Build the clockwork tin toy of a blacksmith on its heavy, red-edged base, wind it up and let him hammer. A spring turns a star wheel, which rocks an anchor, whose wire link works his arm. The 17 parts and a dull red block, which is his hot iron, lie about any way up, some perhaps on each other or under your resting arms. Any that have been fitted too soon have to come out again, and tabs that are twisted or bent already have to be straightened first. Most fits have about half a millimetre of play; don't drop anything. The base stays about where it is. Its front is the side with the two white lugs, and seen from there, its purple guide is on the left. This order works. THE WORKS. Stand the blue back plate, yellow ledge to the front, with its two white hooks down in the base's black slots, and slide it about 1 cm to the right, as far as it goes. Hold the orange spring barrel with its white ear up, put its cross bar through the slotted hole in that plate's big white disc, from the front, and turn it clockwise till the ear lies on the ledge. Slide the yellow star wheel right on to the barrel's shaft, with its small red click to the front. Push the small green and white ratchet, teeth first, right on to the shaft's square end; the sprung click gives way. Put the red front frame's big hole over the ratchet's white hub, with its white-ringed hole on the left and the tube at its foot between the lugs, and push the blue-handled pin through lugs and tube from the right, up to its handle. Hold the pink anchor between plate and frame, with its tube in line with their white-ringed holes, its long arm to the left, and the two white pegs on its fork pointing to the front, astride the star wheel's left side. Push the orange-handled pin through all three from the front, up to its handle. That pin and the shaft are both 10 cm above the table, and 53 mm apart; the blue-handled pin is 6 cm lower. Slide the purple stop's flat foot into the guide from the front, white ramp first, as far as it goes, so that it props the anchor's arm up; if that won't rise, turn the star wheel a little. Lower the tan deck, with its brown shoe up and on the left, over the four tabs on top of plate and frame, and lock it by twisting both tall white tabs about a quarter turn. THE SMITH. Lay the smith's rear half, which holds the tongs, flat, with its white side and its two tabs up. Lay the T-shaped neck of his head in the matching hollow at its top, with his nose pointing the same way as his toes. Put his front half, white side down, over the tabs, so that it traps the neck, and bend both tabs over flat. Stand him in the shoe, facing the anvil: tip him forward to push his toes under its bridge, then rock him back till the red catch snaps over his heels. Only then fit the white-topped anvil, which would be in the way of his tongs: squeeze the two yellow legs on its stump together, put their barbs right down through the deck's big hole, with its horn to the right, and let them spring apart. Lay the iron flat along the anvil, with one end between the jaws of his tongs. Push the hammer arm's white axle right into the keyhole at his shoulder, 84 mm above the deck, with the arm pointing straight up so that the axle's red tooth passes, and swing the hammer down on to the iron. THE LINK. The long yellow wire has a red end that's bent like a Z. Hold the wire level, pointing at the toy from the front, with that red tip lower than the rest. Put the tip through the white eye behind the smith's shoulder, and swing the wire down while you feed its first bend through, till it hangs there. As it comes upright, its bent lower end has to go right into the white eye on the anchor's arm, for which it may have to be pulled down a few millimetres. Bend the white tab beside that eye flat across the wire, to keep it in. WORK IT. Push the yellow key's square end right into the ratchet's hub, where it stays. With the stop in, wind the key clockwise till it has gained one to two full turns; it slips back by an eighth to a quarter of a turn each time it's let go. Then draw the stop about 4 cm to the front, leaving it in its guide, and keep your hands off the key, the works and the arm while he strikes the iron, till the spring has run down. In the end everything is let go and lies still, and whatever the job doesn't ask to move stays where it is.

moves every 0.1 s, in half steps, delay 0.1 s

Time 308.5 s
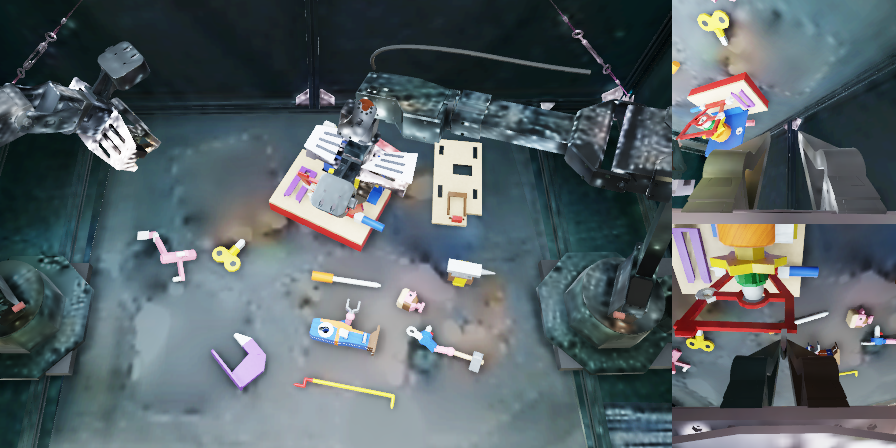C563 R510701363488597480589502455004 L437684381547580536435504576025

R520500534491504503500
R514500528494504503500
R514502526494504503500
R514502526494504503500
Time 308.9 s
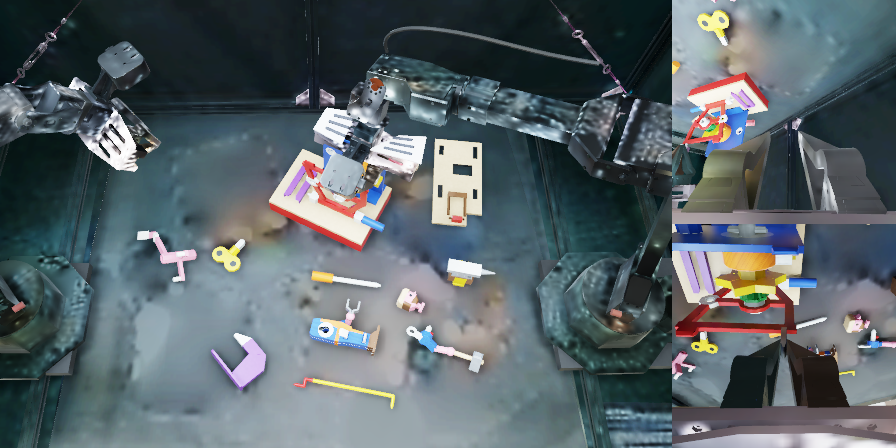C563 R512700367486596477589502455004 L437684381547580536435504576025

R515504524493504501500
R514504526493504501500
R511506520494504500500
R513506521494504500500
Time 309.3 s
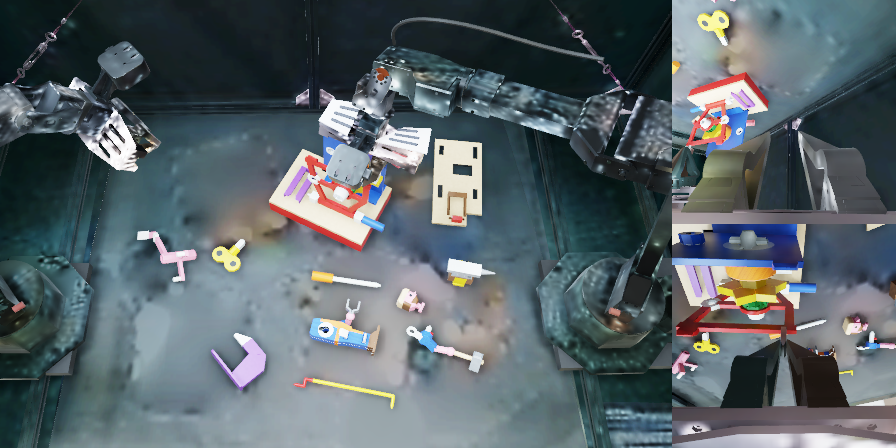C563 R513700369485596475589502455004 L437684381547580536435504576025

R514504526493504501500
R515506527494504500500
R514506526496506499500
R513504524497508500500
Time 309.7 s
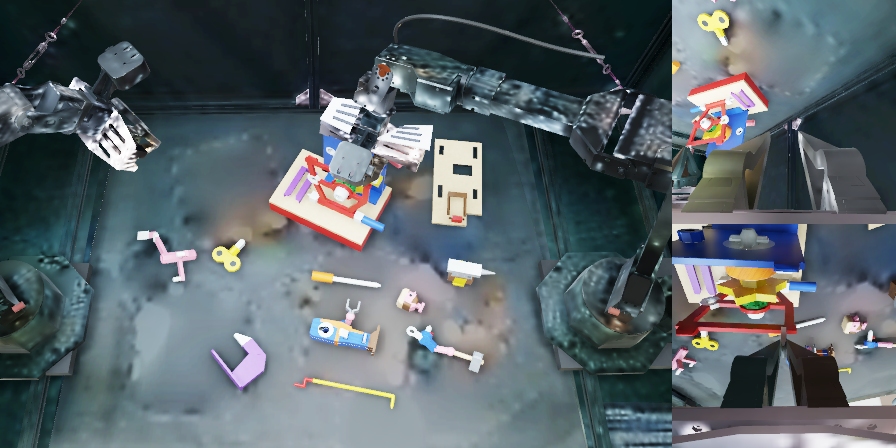C563 R513700369484595473590503457004 L437684381547580536435504576025

R513504524497508500500
R513506524499508499500
R513504524499506499500
R513504524499506499500
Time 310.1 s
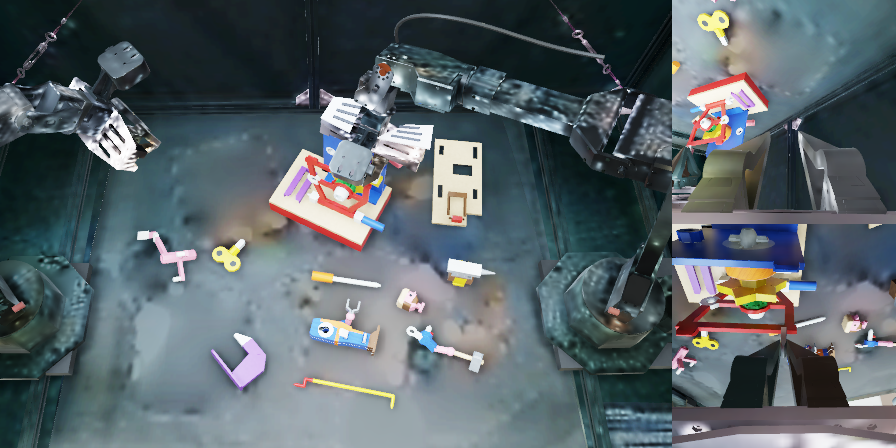C563 R513700369484595472590503456004 L437684381547580536435504576025

R513506521499506499500
R511506523500506497500
R511504523500506497500
R513504521500506497500
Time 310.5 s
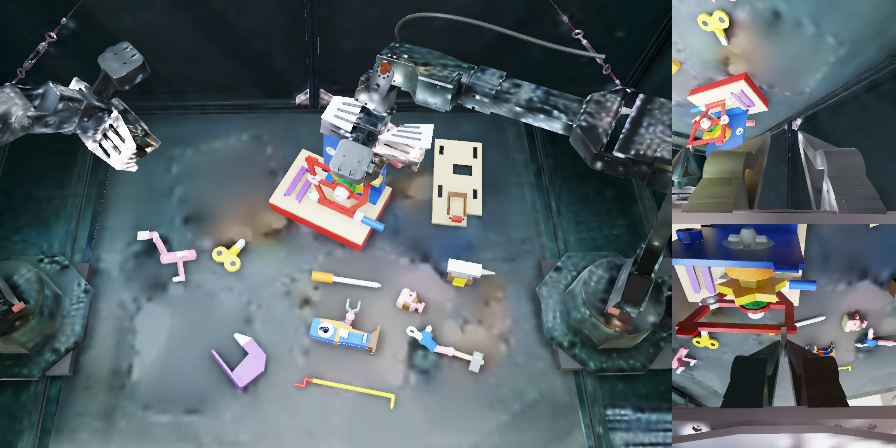C563 R514700369483594471590503456004 L437684381547580536435504576025

R511506523500506497500
R511504523501506499500
R511506523501506499500
R510504518501504499532
R507502513501504499532
R497500491497498500520
R482498462496492501500
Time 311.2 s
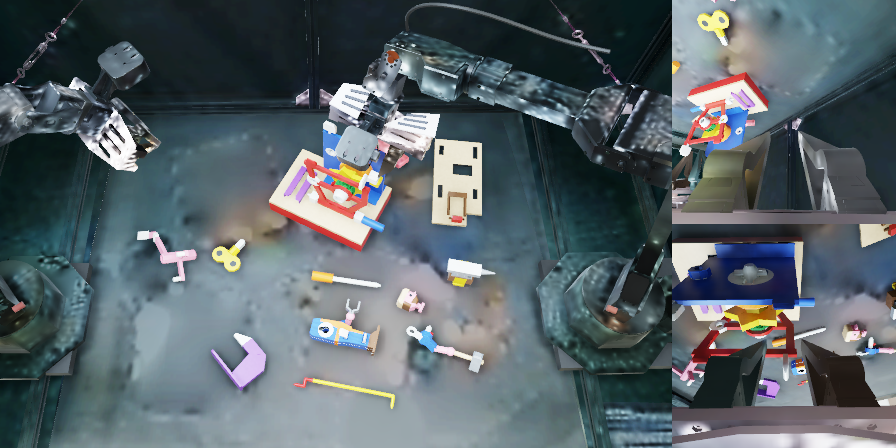C563 R517700376483595474588502452034 L437684381547580536435504576025

R478496455497490503500
R478498457497490503500
R481498460496490501500
R482498462496492501500
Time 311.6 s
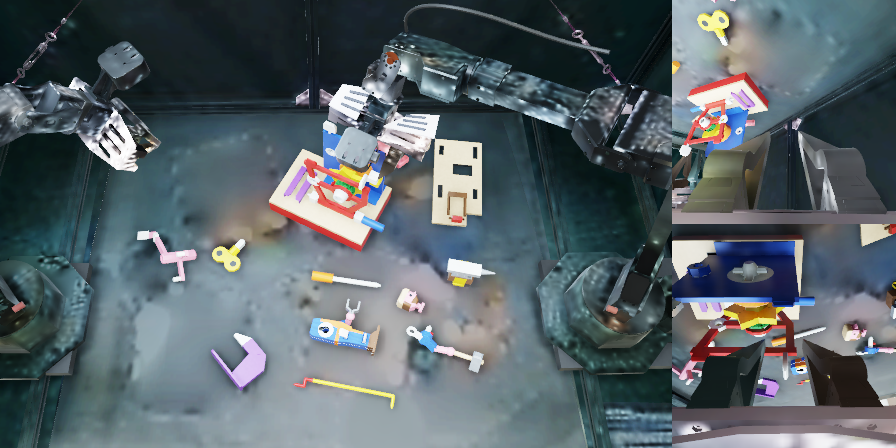C563 R516700375483595474588502453035 L437684381547580536435504576025

R480496463497492503500
R482498465497492503500
R485498470497494503500
R492498483
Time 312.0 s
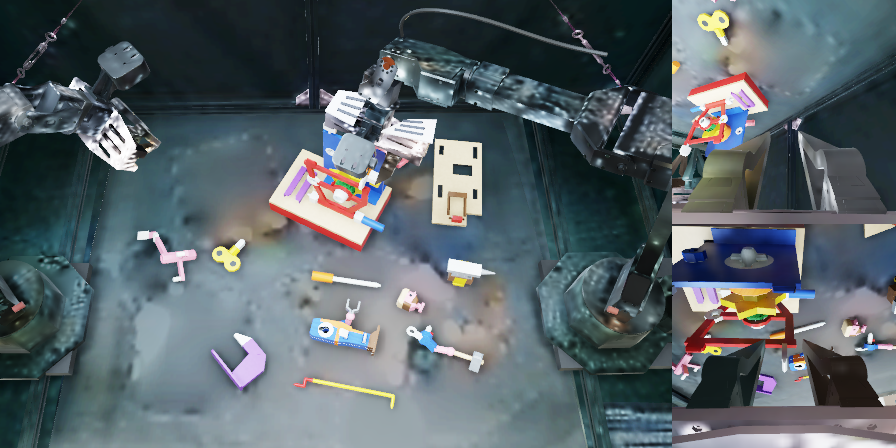C563 R515700371483595472589502455035 L437684381547580536435504576025

R497500494
hold
hold
R501470496 L500516500489492503500
R500440494 L499534501479484507500
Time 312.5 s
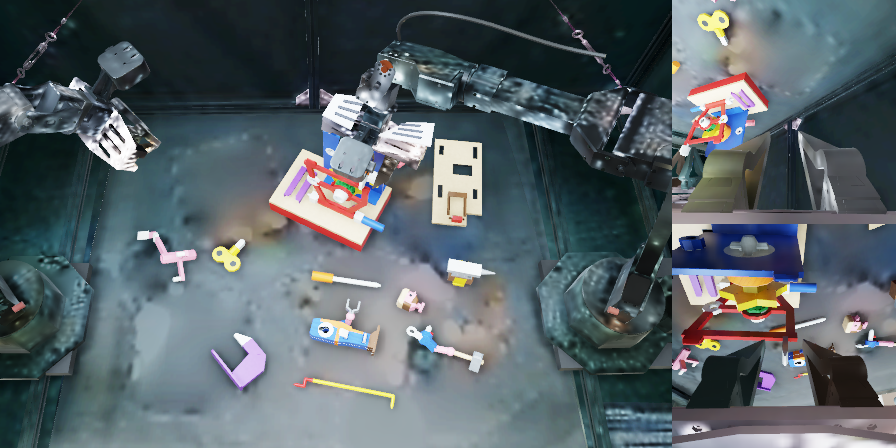C563 R514700370483594471590502455035 L437685381547581536435504576025

R500438497 L499528501480486506500
R497450469506508503500 L497524503483486506500
R498464443508518503500 L496522504483484506500
R498468421510520504500 L493528504479482507500
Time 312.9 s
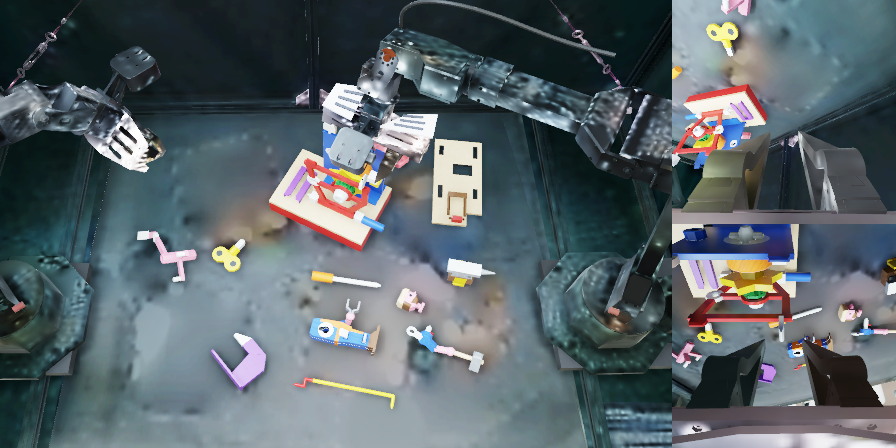C563 R514692367483595473587502452035 L438690380541586529429510570025

R500480441507514501500 L493518504484488504500
R508486442506514503500 L493518504487488504500
R513490439504520504500 L494520503484484504500
R515486427507522507500 L494524503482482507500
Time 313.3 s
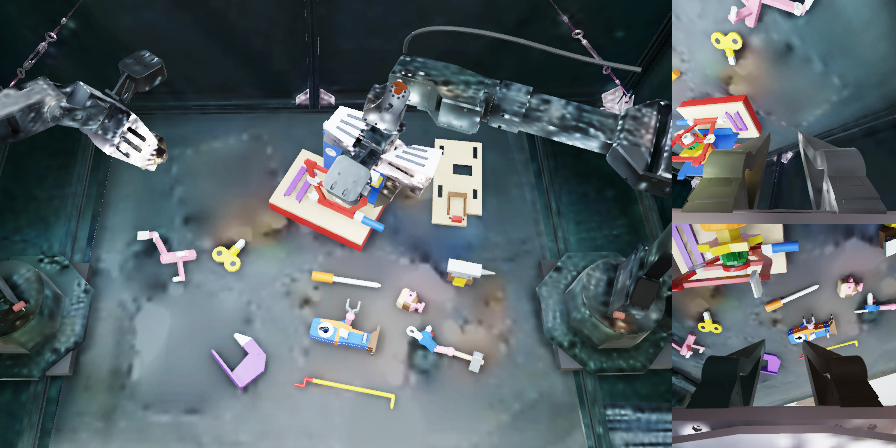C563 R514689355479595478582505442035 L437694380536590523424514563025

R509488441506514506500 L493516504486486506500
R513492442503516506500 L493516504486486506500
R520494441501520507500 L491520503483484506500
R523490429501524510500 L493524501482482507500
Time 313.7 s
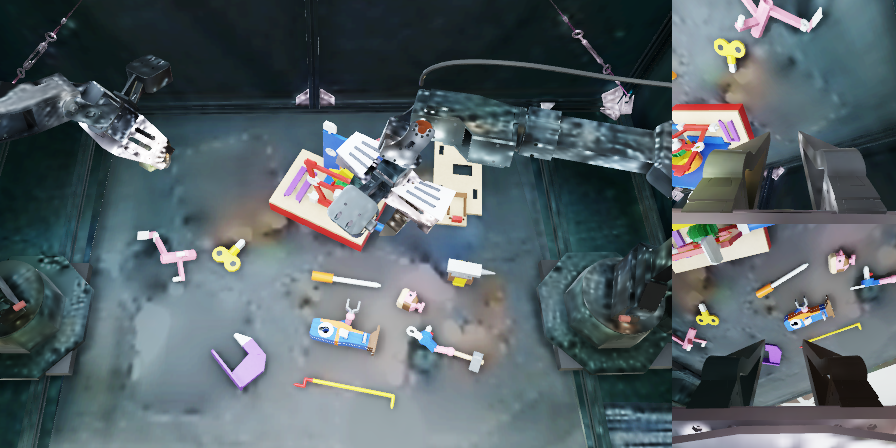C563 R515687344473595483574509433035 L437699380531594517418517555025

R517492444501514507500 L491516503487486504500
R522496445499514510500 L493516501487486504500
R529500444497520511500 L492518500484484507500
R532496432496522513500 L489522500482482507500
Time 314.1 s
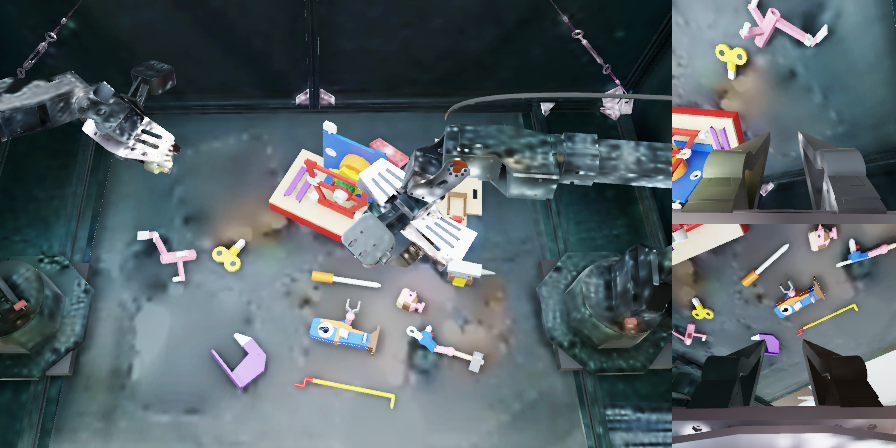C563 R519685333466593486565513425035 L437703380526596510413519546025

R523498446499514510500 L490514501486486506500
R527502451494514511500 L492514500486484506500
R533504448490518513500 L490518499484482507500
R539502437489518514500 L490522499483480508500
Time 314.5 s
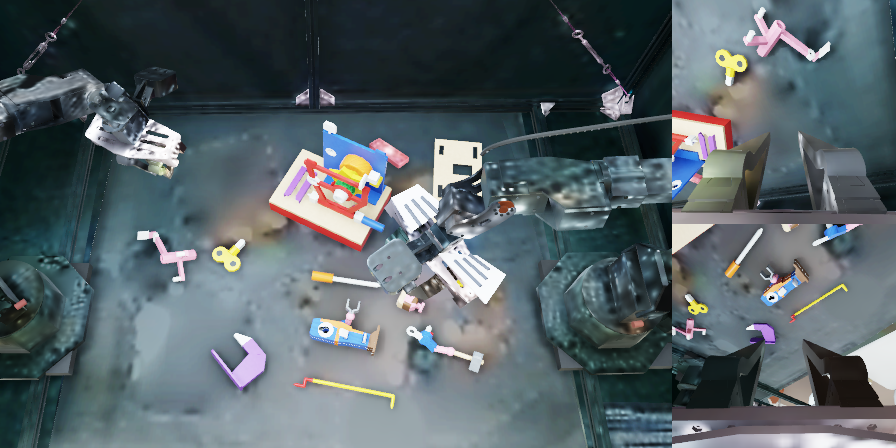C563 R524684322458590487555514417035 L436707379521598503409519537025

R544504431486516514500 L490522499482480510500
R547508437484516515500 L489524497480478511500
R543508447483514514500 L490520496482480510500
R544510448480514514500 L489522494480478511500
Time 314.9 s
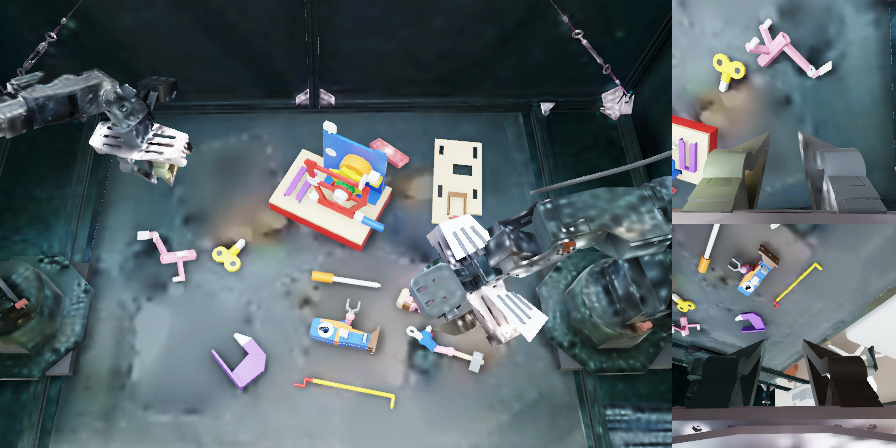C563 R532684310448584484544510411035 L435711378515599493404516524025

R547512448477514514500 L487524493476476513500
R534512461484508510500 L489516494482482510500
R514510483494502506500 L489518494482480513500
R500510500 L489522491477476514500
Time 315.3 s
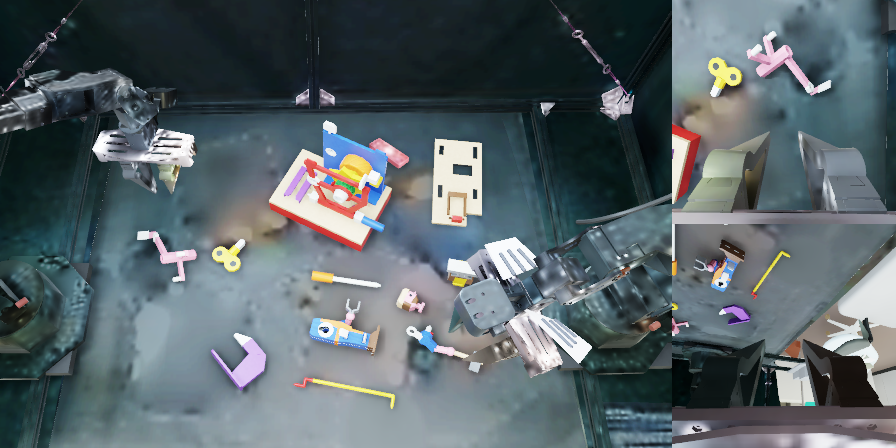C563 R540684301440577477537501407035 L434716377509598483401511511025

R494510503 L487526490474472517500
R494510503 L485524490473470518500
R494510503 L485524487474470520500
R493510504 L485524487474472520500
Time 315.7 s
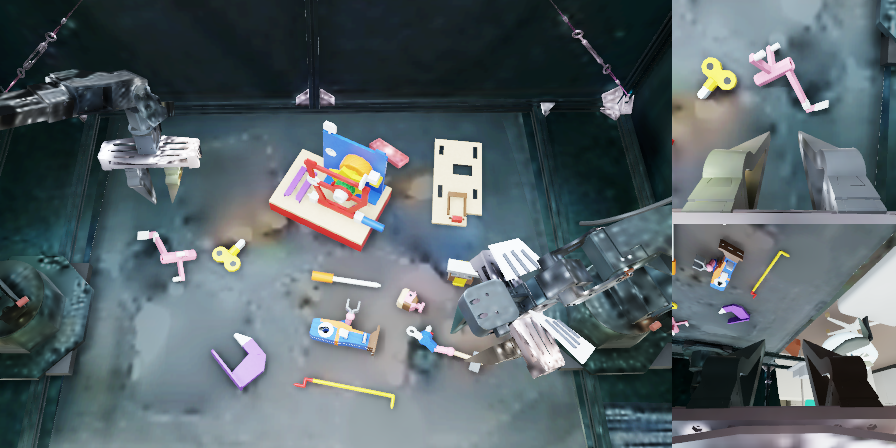C563 R541684301439576477537501407035 L433721375503595469400501494025

R494508503 L486522486474472520500
R496506501 L486520486473472521500
R499504501 L486518486473472521500
L486516486474472522500
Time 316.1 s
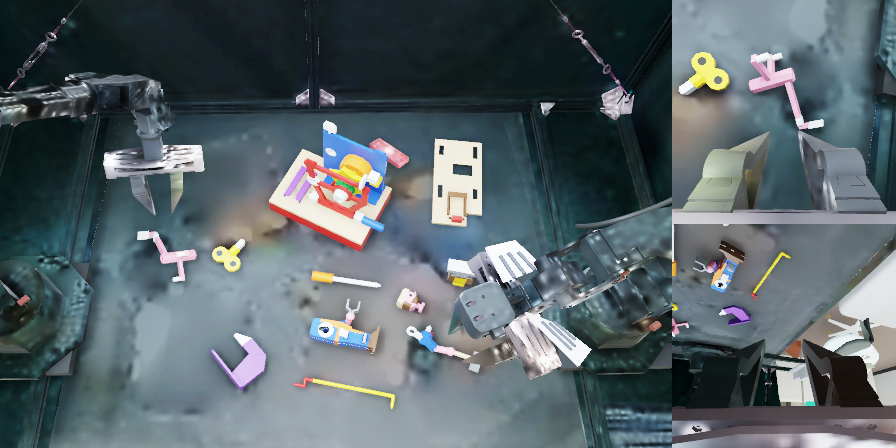C563 R540685301440577478537502407035 L431727372497589454403486479025

L489508491483480514500
L490506493484484513500
L490504490486484514500
L490506490484482515500
